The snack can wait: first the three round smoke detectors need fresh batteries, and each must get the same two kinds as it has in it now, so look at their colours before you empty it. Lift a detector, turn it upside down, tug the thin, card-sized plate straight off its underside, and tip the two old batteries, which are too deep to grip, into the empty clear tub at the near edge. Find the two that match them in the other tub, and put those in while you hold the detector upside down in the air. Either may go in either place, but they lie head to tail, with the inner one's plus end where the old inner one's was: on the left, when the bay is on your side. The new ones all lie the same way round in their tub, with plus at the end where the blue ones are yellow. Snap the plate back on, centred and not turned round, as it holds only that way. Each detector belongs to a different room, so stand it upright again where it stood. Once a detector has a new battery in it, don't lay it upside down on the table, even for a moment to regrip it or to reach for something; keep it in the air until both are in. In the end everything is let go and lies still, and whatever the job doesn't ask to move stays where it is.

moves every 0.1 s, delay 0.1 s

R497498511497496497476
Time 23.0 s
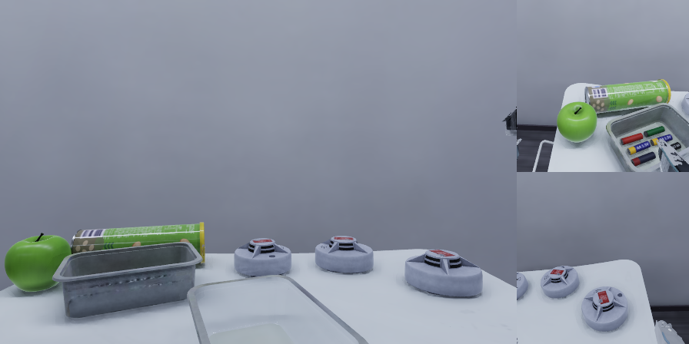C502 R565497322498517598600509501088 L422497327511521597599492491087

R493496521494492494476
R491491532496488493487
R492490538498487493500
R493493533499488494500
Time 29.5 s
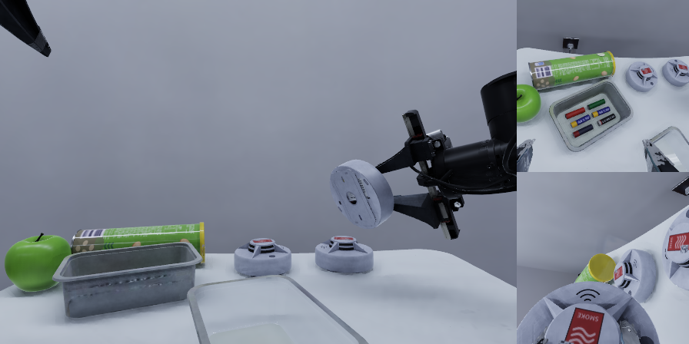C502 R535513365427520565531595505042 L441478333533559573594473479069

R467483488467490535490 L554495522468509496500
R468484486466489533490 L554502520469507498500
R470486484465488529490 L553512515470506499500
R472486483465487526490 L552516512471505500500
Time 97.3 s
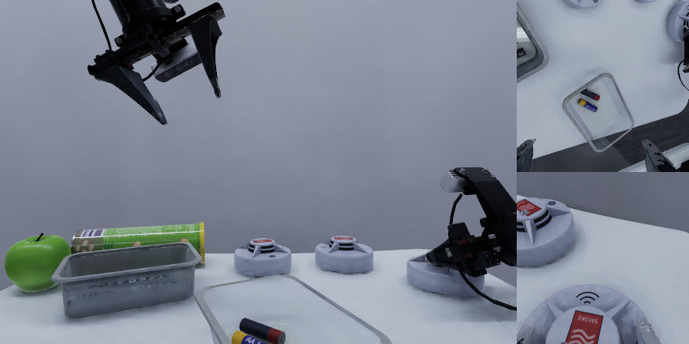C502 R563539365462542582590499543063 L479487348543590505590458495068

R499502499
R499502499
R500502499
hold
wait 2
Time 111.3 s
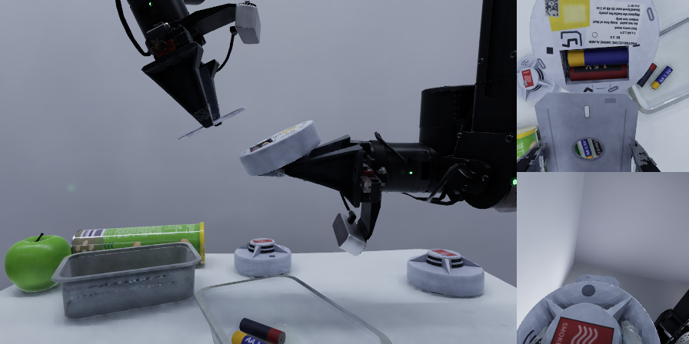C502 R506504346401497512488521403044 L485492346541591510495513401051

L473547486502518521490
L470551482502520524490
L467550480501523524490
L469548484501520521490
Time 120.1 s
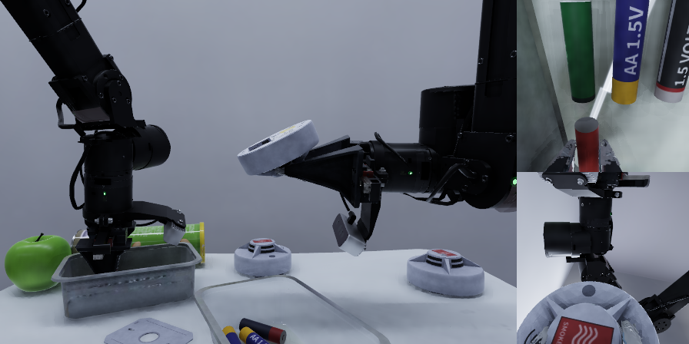C502 R506504346401497512488521403044 L446543361490598516527518405013

L511450496502490494490
L519452494502480488490
L529454493502469480490
L535454492502462475490
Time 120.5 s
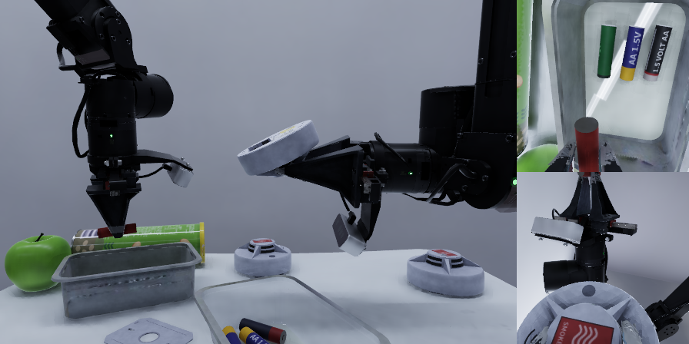C502 R506504346401498512488521403044 L451526360497598519543518412013

L536453489500458472490
L536451487497458471490
L535450485494459471490
L533450483492461471490
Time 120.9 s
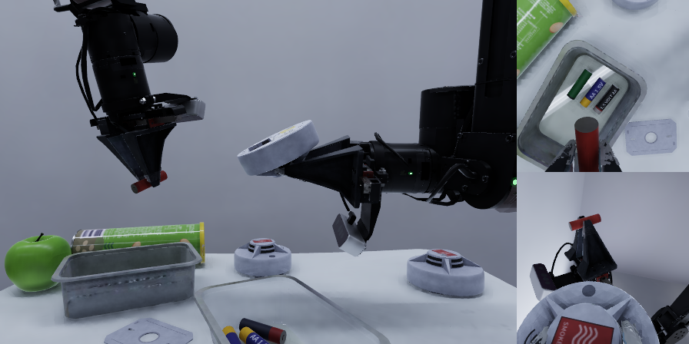C502 R506504346401498512488521403044 L464509356519595523583497444013

L532453481489464472490
L532454480488467473490
L538471483490477481490
L544486486494486488490
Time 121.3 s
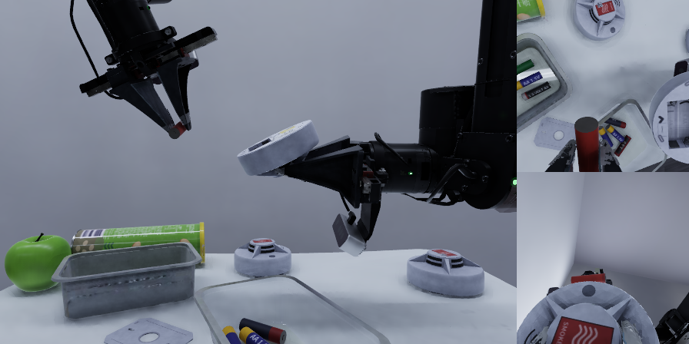C502 R506504346401498512488521403044 L475494350537590524593467482013

L545501490497493494490
L542508496499496498490
L528508502501497499490
L516507504
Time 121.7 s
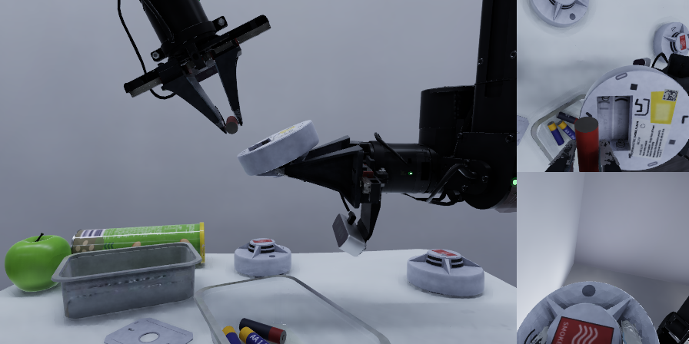C502 R506504346401498512488521403044 L493494345542588523590458495013

L506502505
L502500503
L501498501
L501498501
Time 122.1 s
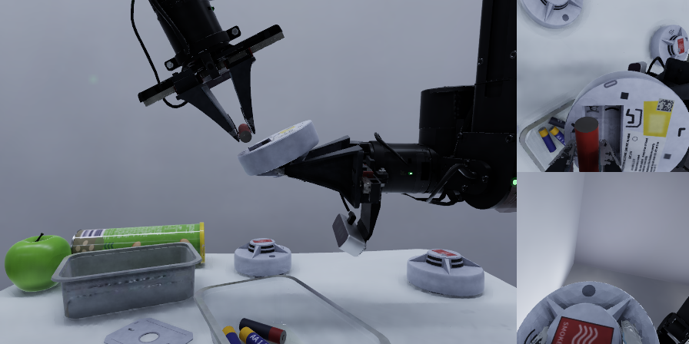C502 R506504346401498512488521403044 L496496346542587524590457496013

L501498501
L501497502
L501497501
L501498501
L501498501
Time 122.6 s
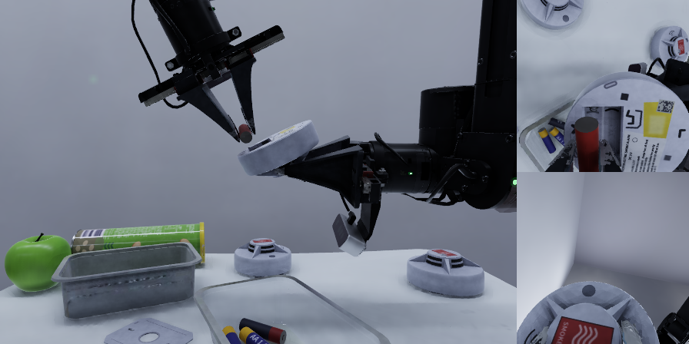C502 R506504346401498512488521403044 L496496346542587525590457496013

L500498501
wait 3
L502502502
L504505503
L504505503
L503507502
L503508501
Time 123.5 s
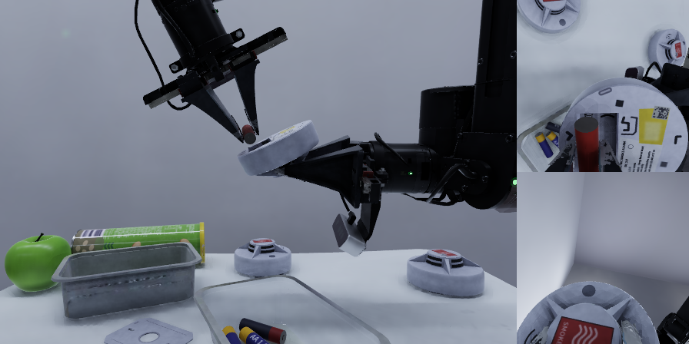C502 R506504346401498512488521403044 L497496347543587525590457496013

L502507498
L501506495
L500506494496501502490
L500503495494502501490
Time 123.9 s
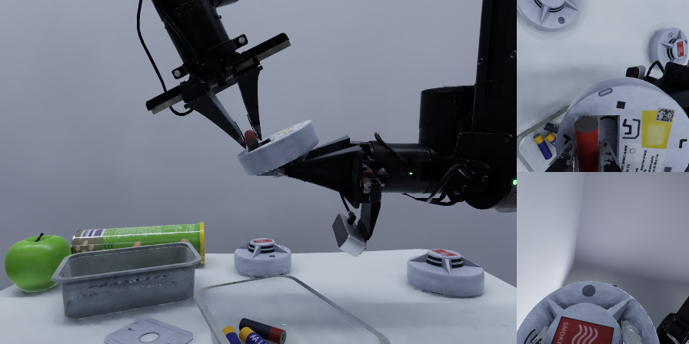C502 R506504346401498512488521403044 L498497346543587525590457496013

L500504496492504501490
L500506495490505501490
L499506496493504501490
L500505495496502501490
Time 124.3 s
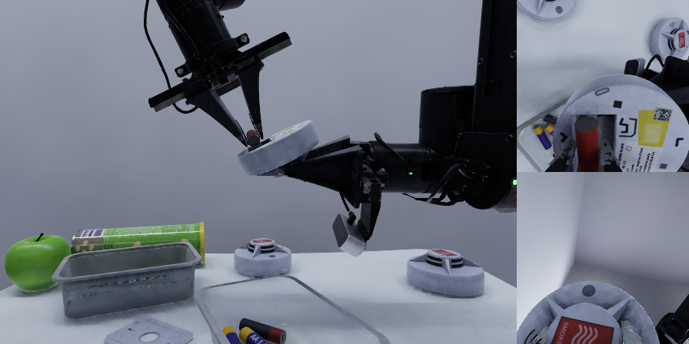C502 R506504346401498512488521403044 L498497346543589517590457496013

L500504496498502500514
L501503497498501500507
L501503497
L500504497
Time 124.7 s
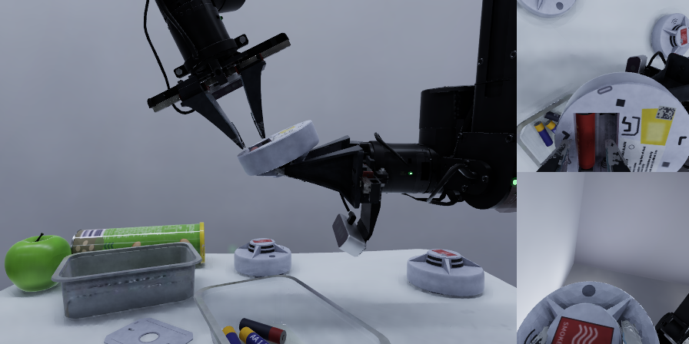C502 R506504346401498512488521403044 L498497346543589516590457496021

L500503498
L500503498
L500502499
hold
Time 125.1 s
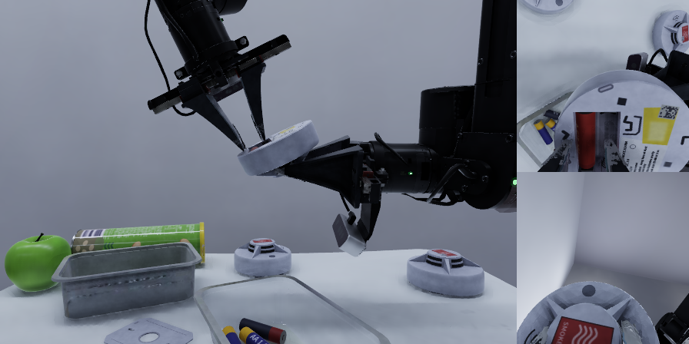C502 R506504346401498512488521403044 L498498345543589515590457497020

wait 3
L497494499
L493488498
L478482500
L465477503
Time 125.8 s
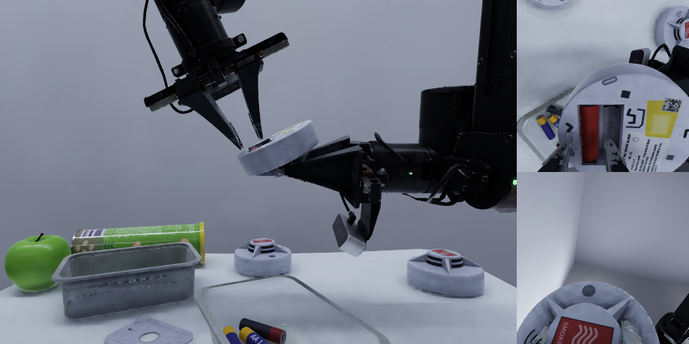C502 R506504346401498512488521403044 L496496344542590513591458497020

L454485508502504502500
L450496510502508505500
L462513512505520511500
L475523514508529516500
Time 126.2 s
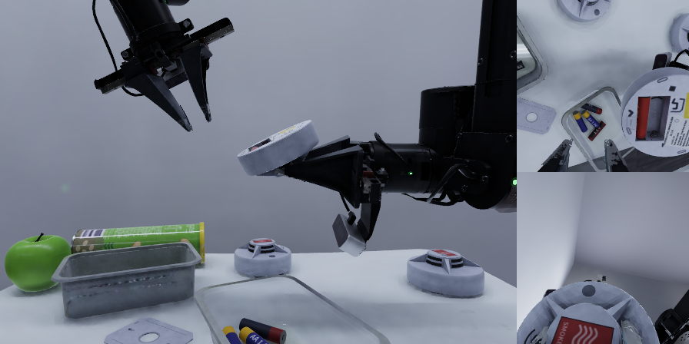C502 R506504346401498512488521403044 L479492349540591513592461490020

L484532516509539519500
L481536517509542521500
L479536517507545521500
L479535516505546521500
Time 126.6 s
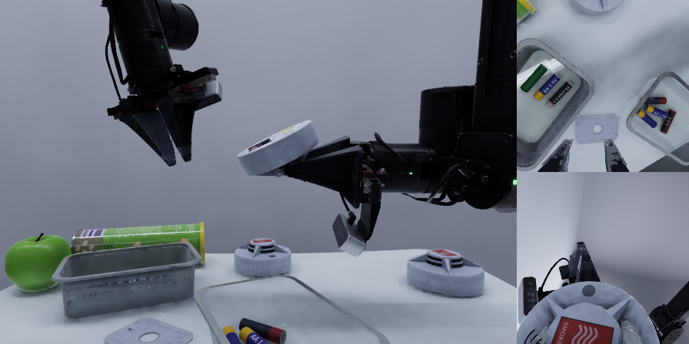C502 R506504346401498512488521403044 L472505354524597506582483445020

L479534513502545519500
L479532510499543517500
L483535507498534512500
L487539504498525509500
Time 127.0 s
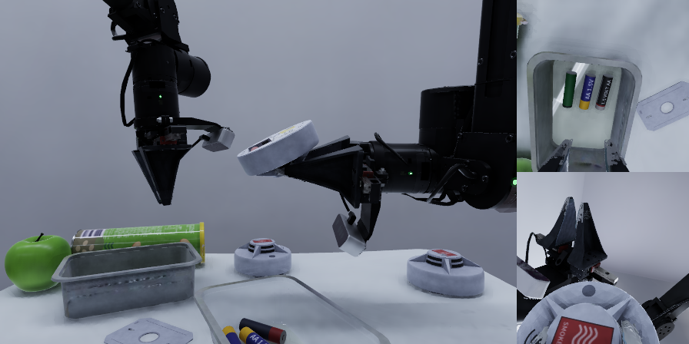C502 R506504346401498512488521403044 L465519359504600499543497410020

L493535503500513505500
L496529503501505502500
L499515503
L499505502
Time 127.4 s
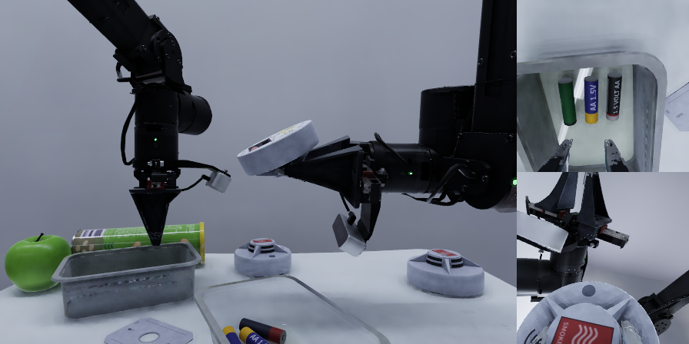C502 R506504346401498512488521403044 L463531360499600497528497404020

L498500501
L497500500
L498500500
L498499500
L498499500
hold
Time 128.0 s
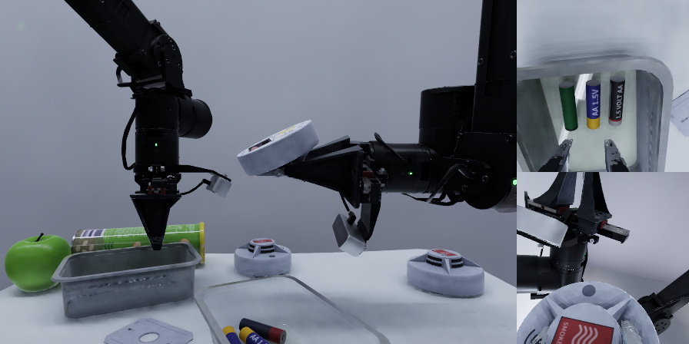C502 R506504346401498512488521403044 L463532360499600497527498404020

hold
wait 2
L499507500
L499514500
L500521501500501500500
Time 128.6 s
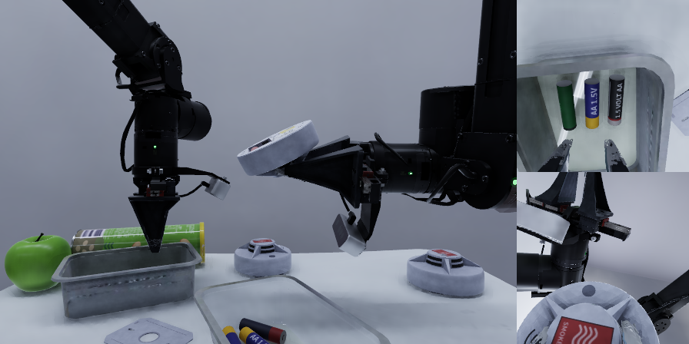C502 R506504346401498512488521403044 L462533360498600497528498404020

L500523502
L499522501
L500517502501501500500
L501511502
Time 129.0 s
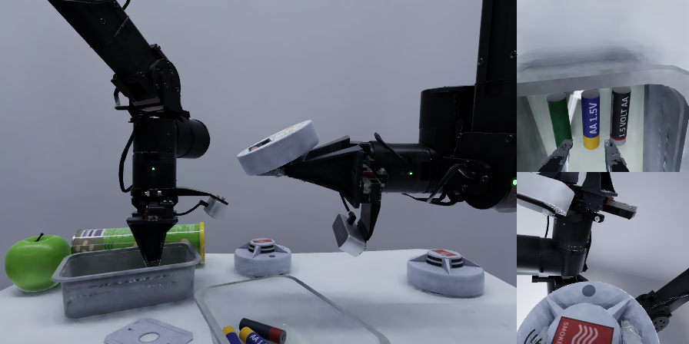C502 R506504346401498512488521403044 L461541360498600497527498404020

L501510501
L501510500
L500511500
L500510500
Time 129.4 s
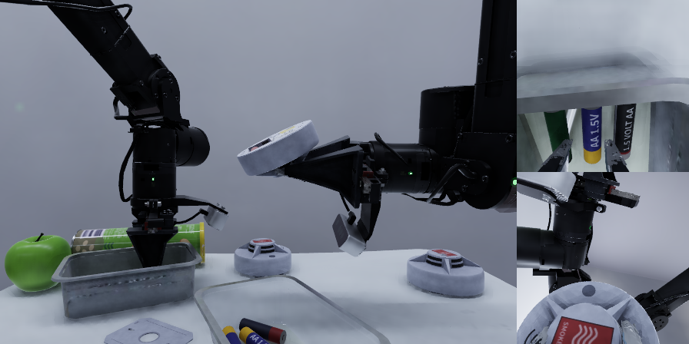C502 R506504346401498512488521403044 L461544360498600498527498404020

L501510501
L501511500
L500508500
L500505500
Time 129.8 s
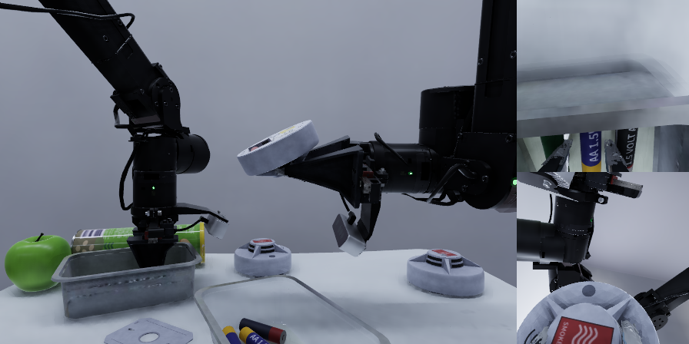C502 R506504346401498512488521403044 L461546360498600498527498404020

L500503501
L500503500
L500503500499501500479
L500502500499501500479
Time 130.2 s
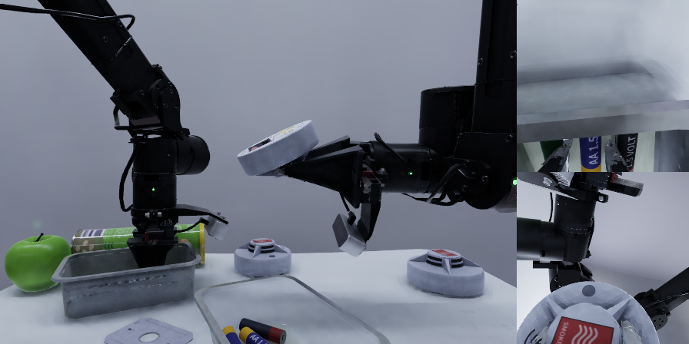C502 R506504346401498512488521403044 L461547360498600498527498404020

L501501500500501500488
L501501500500500500488
L500502500500500500488
hold
L501490500
L501479500
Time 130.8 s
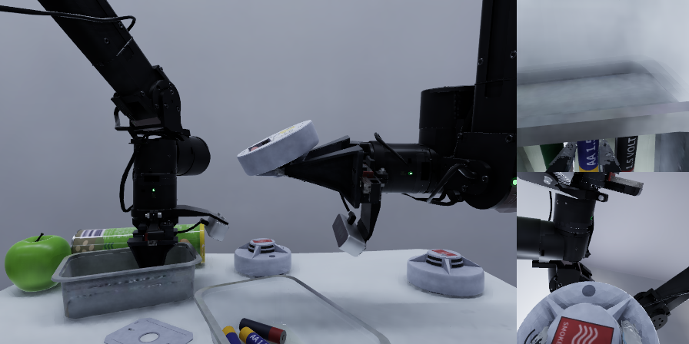C502 R506504346401498512488521403044 L461547360498600497526498403012

L500461500
L501448500501502499490
L506446499504514497490
L511451496505526495490
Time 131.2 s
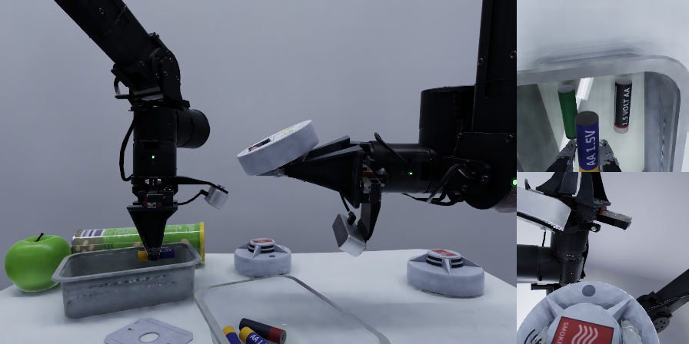C502 R506504346401498512488521403044 L462534361498600499523499403012

L517455493508537493490
L520456492511544492490
L521456492514547493490
L520457492515548493490
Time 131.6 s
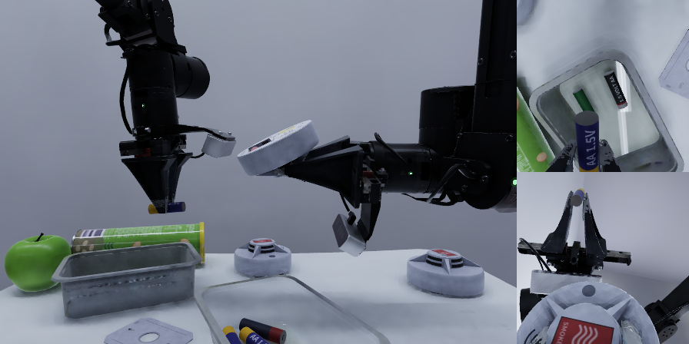C502 R506504346401498512488521403044 L467518359508599508478509403012

L519458490517548494490
L518458488518548495490
L518458486520547497490
L517458485522547498490
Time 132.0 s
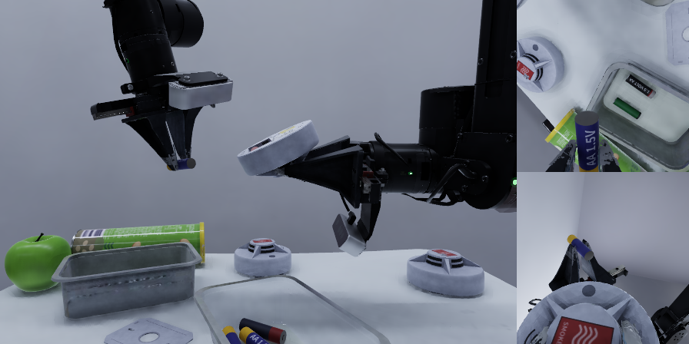C502 R506504346401498512488521403044 L473503356523596519429529436012

L517460484522545498490
L518462484523542499490
L530477485517530499490
L542489486511519499490
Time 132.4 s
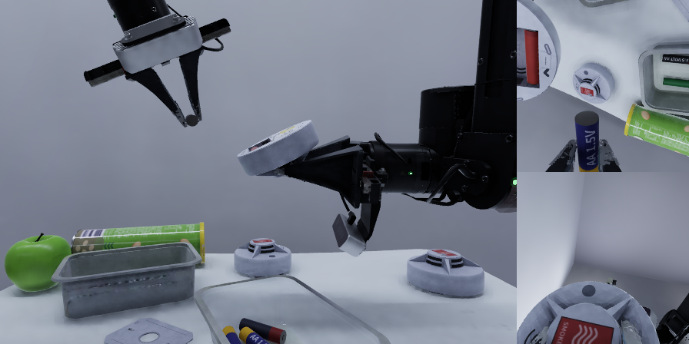C502 R506504346401498512488521403044 L478491352535590526410540485012

L545501490505509499490
L542507495502502499490
L528508500
L516506502
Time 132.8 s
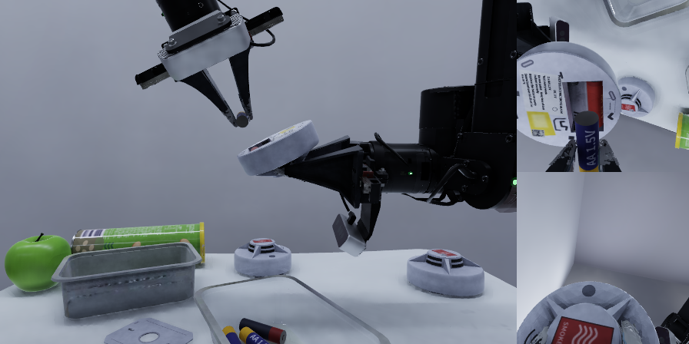C502 R506504346401498512488521403044 L495492346540588526409540505012

L506501503
L503498502
L502497501
L501497500
